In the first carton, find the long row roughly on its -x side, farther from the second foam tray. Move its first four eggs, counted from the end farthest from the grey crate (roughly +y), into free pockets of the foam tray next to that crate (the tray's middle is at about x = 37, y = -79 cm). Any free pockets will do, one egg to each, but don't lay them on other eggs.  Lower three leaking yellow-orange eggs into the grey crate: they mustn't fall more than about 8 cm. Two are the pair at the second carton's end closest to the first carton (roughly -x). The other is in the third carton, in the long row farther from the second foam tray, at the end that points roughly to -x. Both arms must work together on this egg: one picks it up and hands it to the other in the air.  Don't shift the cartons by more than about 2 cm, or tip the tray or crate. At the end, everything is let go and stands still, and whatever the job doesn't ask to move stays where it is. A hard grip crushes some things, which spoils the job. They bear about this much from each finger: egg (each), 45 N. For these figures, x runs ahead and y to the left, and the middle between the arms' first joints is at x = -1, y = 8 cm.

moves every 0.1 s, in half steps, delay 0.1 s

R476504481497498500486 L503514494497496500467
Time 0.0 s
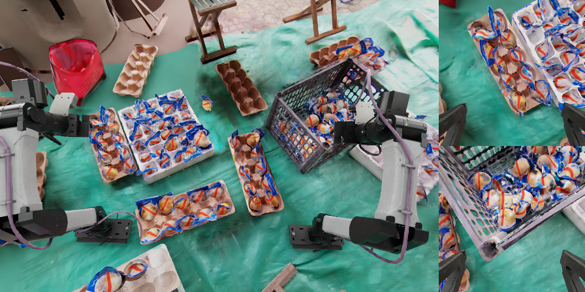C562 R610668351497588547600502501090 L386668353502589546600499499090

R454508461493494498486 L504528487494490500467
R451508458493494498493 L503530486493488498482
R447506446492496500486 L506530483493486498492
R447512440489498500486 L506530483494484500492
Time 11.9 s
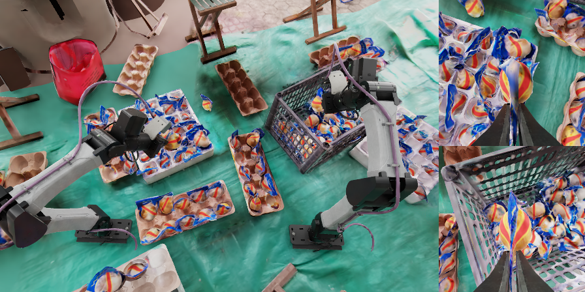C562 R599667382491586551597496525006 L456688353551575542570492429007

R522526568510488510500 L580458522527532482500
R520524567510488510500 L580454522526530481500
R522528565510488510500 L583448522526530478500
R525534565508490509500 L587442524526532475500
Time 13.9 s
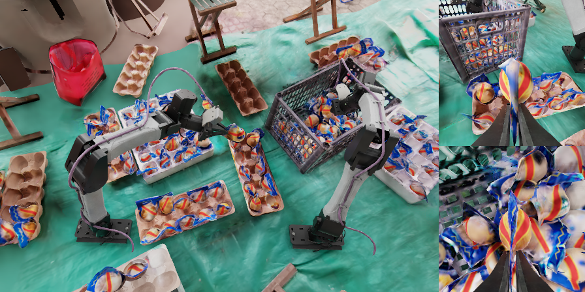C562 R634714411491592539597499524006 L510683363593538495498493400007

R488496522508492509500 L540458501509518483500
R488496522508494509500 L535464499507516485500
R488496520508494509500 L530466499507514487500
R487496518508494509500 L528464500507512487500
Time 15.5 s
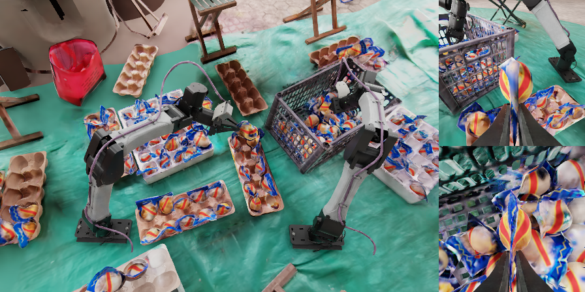C562 R632713415486589543596502528006 L521678363594526480480496402007

L501496501
hold
hold
R501502499500502500519
R501502499500502500519
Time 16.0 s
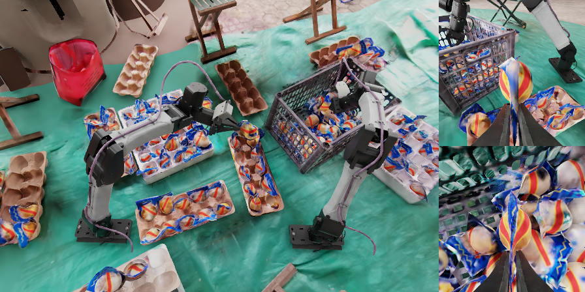C562 R633713415486589543596502528009 L521677363595526480480497402007

R501502499500502500512
hold
hold
R500502497
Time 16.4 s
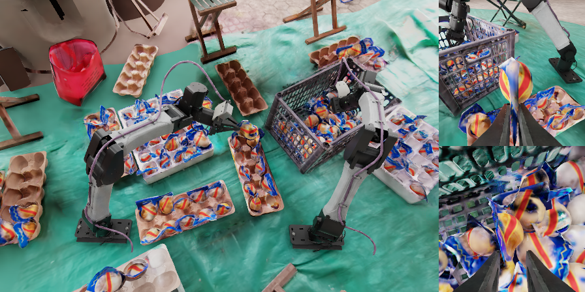C562 R633713415486589543596502528024 L521677363595526480480497402007

R490470493504498501506
R482436490511496503506
R465408484527490507517
R449378480541484510514
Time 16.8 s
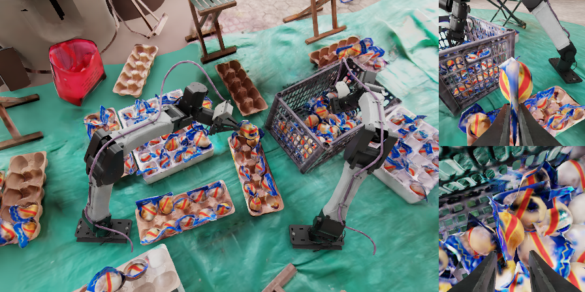C562 R632713414485589543596502528033 L521677363595526480480497402007

R438364479552480513521
R435362491559478515514
R424374488556472515519
R415384482549468516512
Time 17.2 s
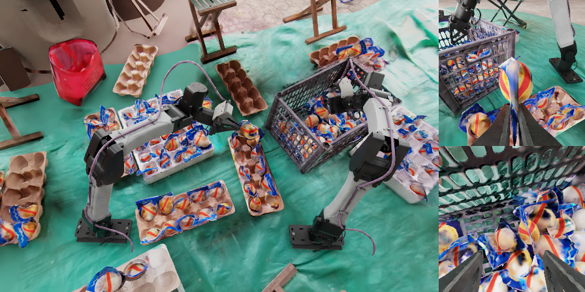C562 R624698409476578558594503535059 L521677363595526481481497402007

R404388470538464513512
R393388462530460510507
R390402456518458504505
R396420448507460502500
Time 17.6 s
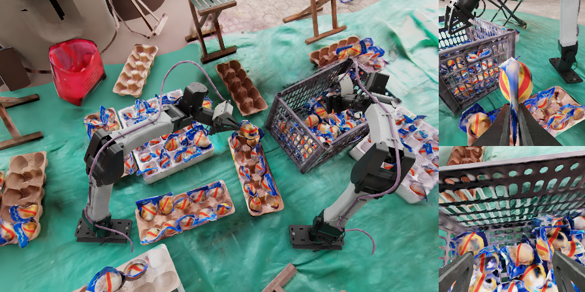C562 R614687406465567565589502546074 L521677363595526481481497402007

R410440445499466499500
R417444441497468497500
R416442434497466497500
R419440434497466497500
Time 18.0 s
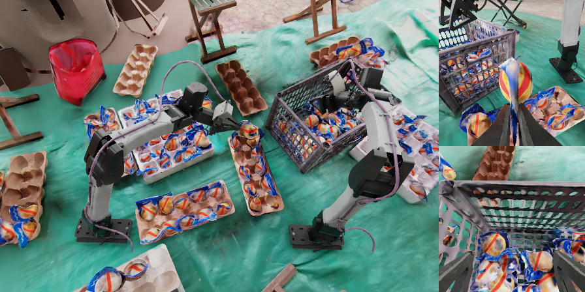C562 R599679400454567558579502561075 L521677363595526481481497402007

R416442431499466496500
R415448427499466496500
R418456424497466497500
R420454424499466499500
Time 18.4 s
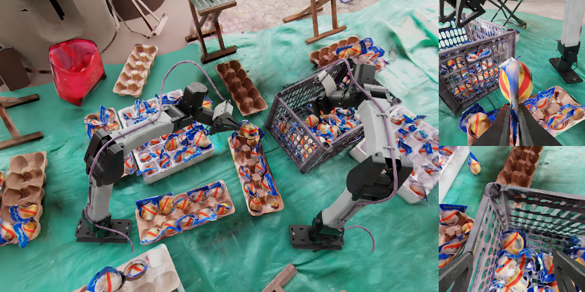C562 R589675393448570549570501571075 L521677363595526481481497402007

R422456423500466497500
R423458424500468497500
R422460423501466499500
R423460421501466499500
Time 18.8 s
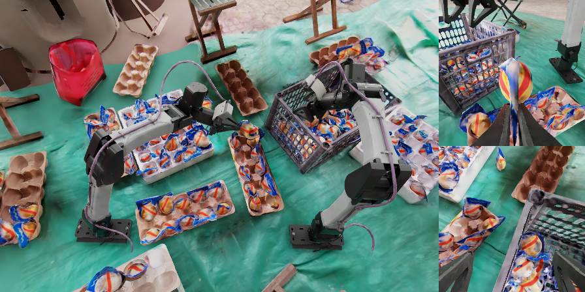C562 R576672384442573538557502582075 L521677363595526481481497402007

R429464424503468500500
R425468423501468501500
R423472424501468501500
R425478425501468501500
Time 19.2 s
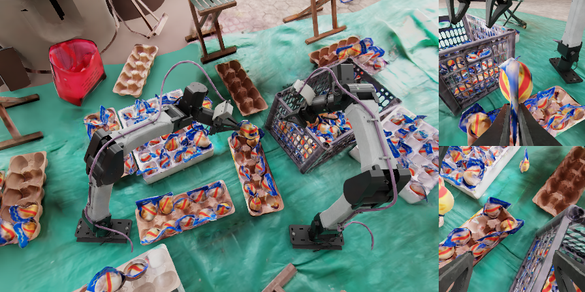C562 R565669376439574529543501590075 L521677363595526481481497402007

R423490430499470501500
R423502432497472500500
R426508435497476500500
R427516445499480501500
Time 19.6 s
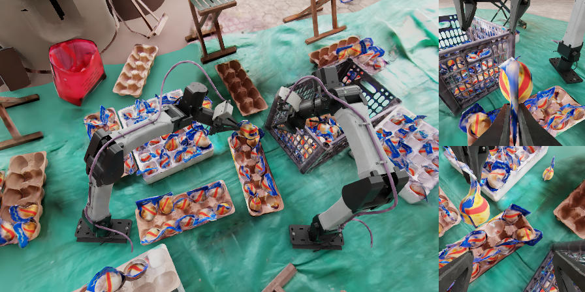C562 R552670367436574518529501596075 L521677363595526481481497402007

R431518461501484501500
R437518472503488500500
R456510484506494500500
R466512491
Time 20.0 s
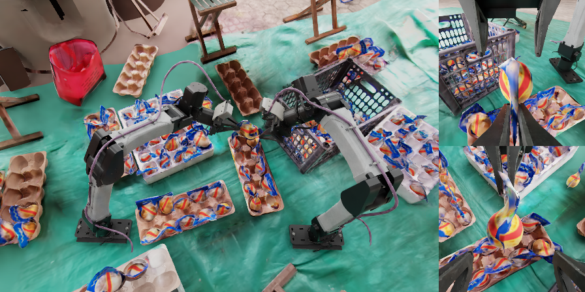C562 R540674361434575510518503598075 L521677363595526481481497402007

R473516498503500500500
R472514497
R473510498
R479512498
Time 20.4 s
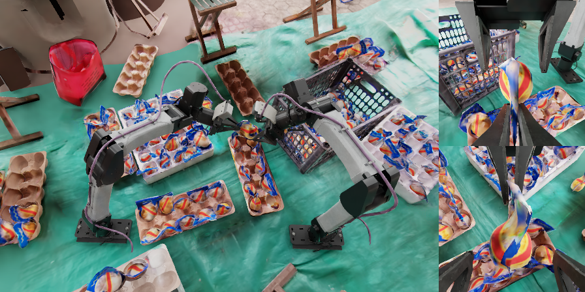C562 R536677361434575510517502599075 L521677363595526481481497402007

R482512498
R484512498
R483514497
R483516497499500499500
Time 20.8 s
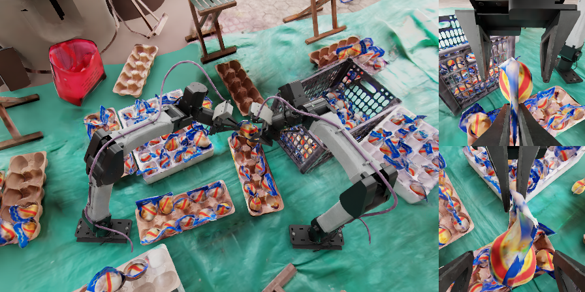C562 R533679361434574511517501599075 L521677363595526481481497402007

R486514497
R490512498499498499495
R494512497499500499495
R496512496497500497492
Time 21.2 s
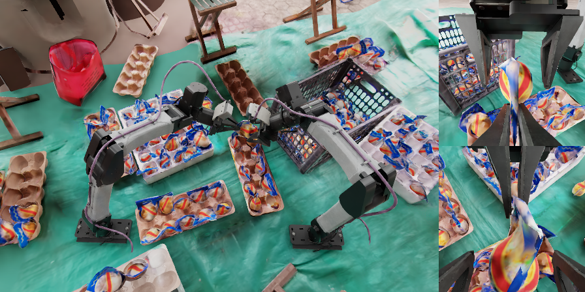C562 R532679361434574511517500599074 L521677363595526481481497402007

R496510496497500497492
R496508496497500500492
R497508497497500500492
R499506499497500500492
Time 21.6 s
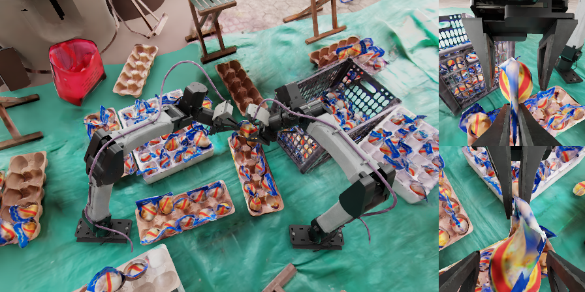C562 R531680361434574511516500599062 L521677363595526481481497402007

R499502499499500499492
R499500499500500500492
R499498499500500500492
R501498499500500500492
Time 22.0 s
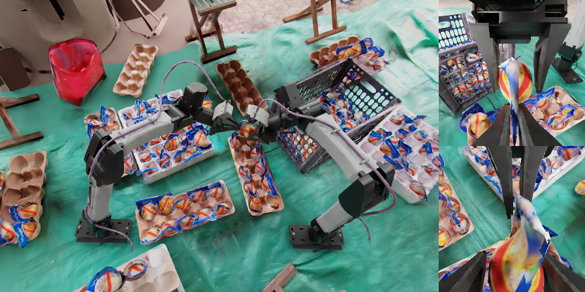C562 R531681361434575510517501599049 L521677363595526481481497402007

R501498499500500500492
R500498497500498500492
R500498497500498500495
R500498497500498500495
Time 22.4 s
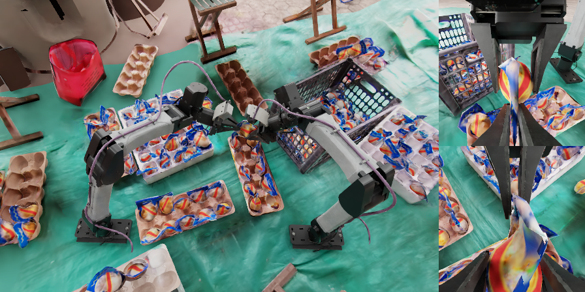C562 R531681361435575511517501599044 L521677363595526480481497402007

R500498497500500500506
hold
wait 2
L499500501500500500530
L499500501500500500530
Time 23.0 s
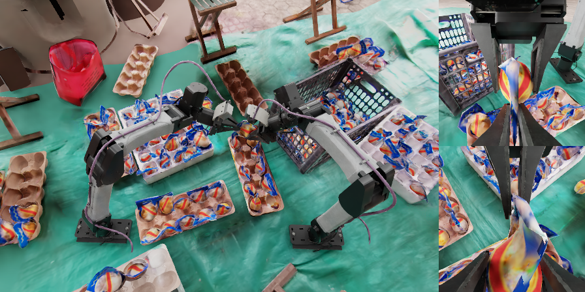C562 R531681361435575511517501599044 L521677363595526480481497402007

L499502501500500500518
hold
R500496503
R500496503
R500496503 L470496504
R500496503 L442490509500498503500
R500496503 L438490505
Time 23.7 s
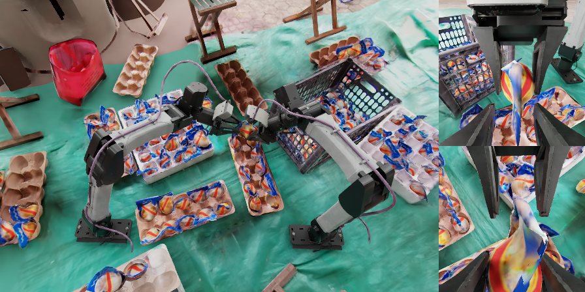C562 R531682360435575510517501599044 L521677364595526481481497402036

R521482510501506501500 L419482506499494504500
R542468518503514503500 L411480500500492506500
R556458521501518504500 L411486495498492507500
R570444526504522504500 L408490494500490508500
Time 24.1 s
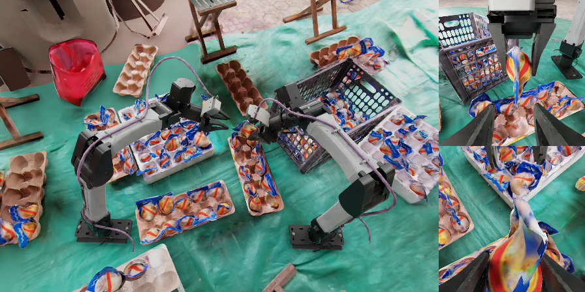C562 R532682361435576510518502598044 L511674366595527485485498401036

R575434525504524504500 L410496493498486510500
R575432522504524504500 L407502490497484514500
R579440521501524504500 L407506490497480517506
R580446519500524503500 L407508493497474520506
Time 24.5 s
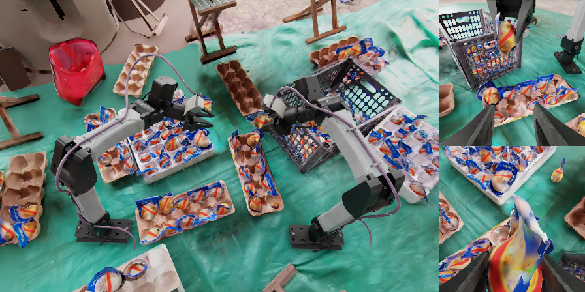C562 R545674367437575521532500595044 L496670366595530493493498400037

R580450519500524503500 L408514492495472521500
R579454521500522503500 L411520492494470523500
R579460521500522503500 L417524492494468523500
R579466524499522501500 L419528492491468523500
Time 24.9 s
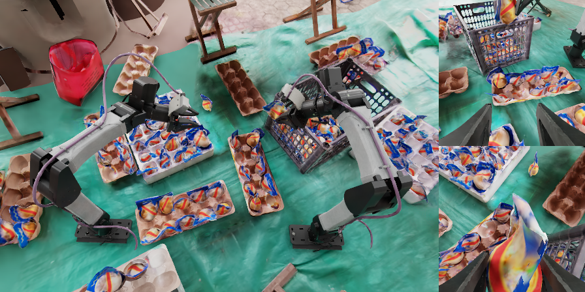C562 R559668372440574531545500589044 L483668365593537505506499400041

R579480527497520503500 L419528492491466523505
R579490532496518501500 L418528493491466523505
R579502535494518500500 L418528493488466522500
R576512538494516500500 L419528492486464522500
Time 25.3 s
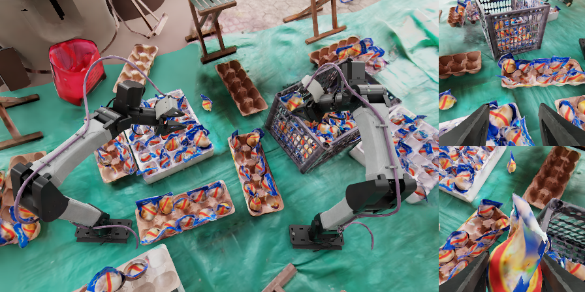C562 R572663376445574539557499582044 L472668363588544519521500402046

R576518538494514500500 L418530490486464522500
R576522538496514499500 L417534489483464522500
R572532539494512497500 L414534489483464522500
R566542539494510497500 L414534489481464521500
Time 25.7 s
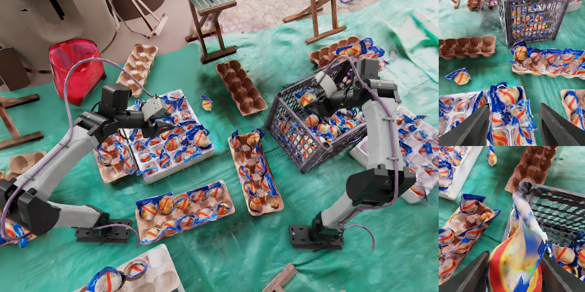C562 R585666382450576542566501575044 L461668363580551532536501407046

R565548540496508496500 L414536486481464521500
R563558542496508493500 L413534485480464520500
R560564545497508491500 L413534485480464520500
R559572543496510490500 L413532485479464518500
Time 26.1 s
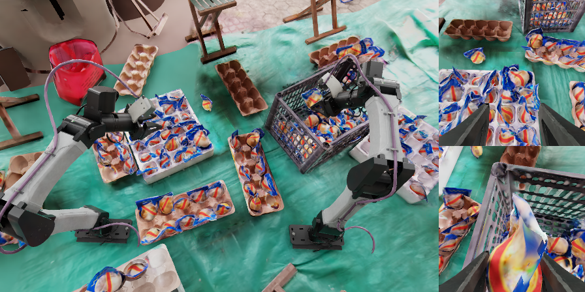C562 R593672386453578542570503572044 L451668362571557541549501413046

R553586538492512489500 L414532483477466519500
R550594535490512487500 L413530482477466519500
R546596533490514487500 L415524482479466518500
R542598532490516487500 L415514482481466515500
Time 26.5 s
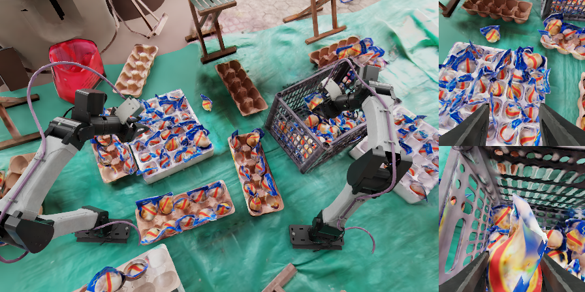C562 R600684391459582540573503568044 L437670360558566548564499423046

R538602530487518487500 L415508482481466515500
R535602527487518487500 L415508482480466514500
R527604524487518487500 L417510480480466514500
R522604520487518487500 L417514478479466512500
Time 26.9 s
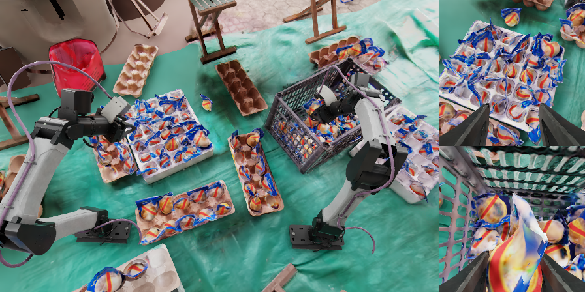C562 R604698394467586538578503563044 L425670360546572552576499435046

R517598517487518487500 L423514475479468512500
R510574516490514490500 L442510478483476508500
R507564513492512491500 L466510480487486507500
R506556509493510493500 L482512484490492504500
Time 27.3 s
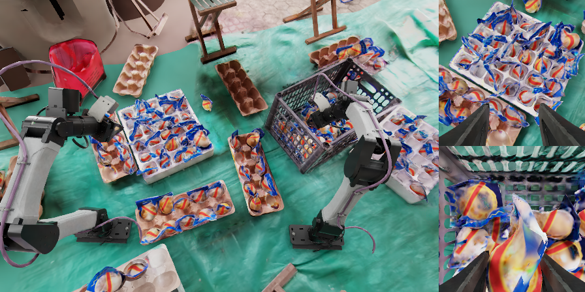C562 R606711395473590534582503557044 L415670358535577553584499446046

R503558506492510494500 L489510486491494503500
R503558503490508496500 L489508489494494503500
R503552503490508496500 L490506490494496503500
R503546500492506494500 L490506490494496503500
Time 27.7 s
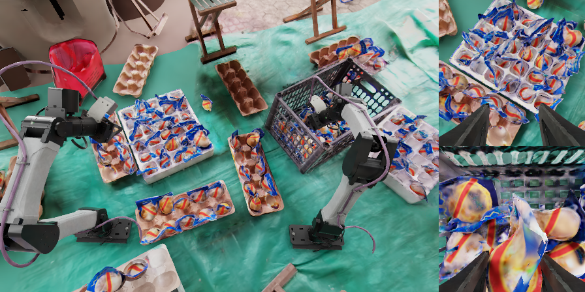C562 R606716396477591533584502554044 L414671357534579552585498447046

R503542500493506496500 L492506491
R501540499493506496500 L494502494
R501542499492506497500 L497500497
R503542497492504497500
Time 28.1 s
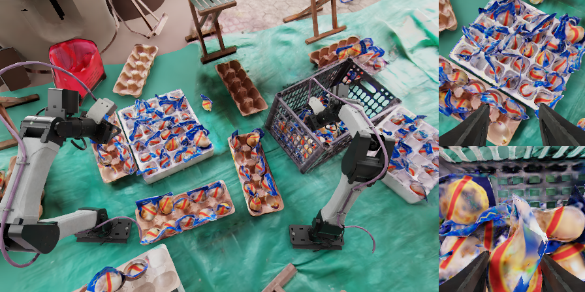C562 R605719396479592532585501552044 L413672356532580550586498448046

R503536497492504497500
R503532494494502497500
R501526496494502497500
R501524496
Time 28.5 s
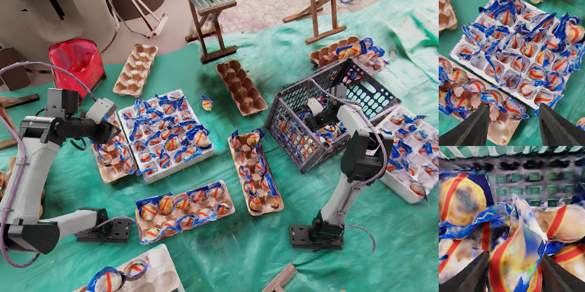C562 R606722396480593531586502551044 L413671356532580550586498448046

R503520497
R503520497
R503518497
R500514497
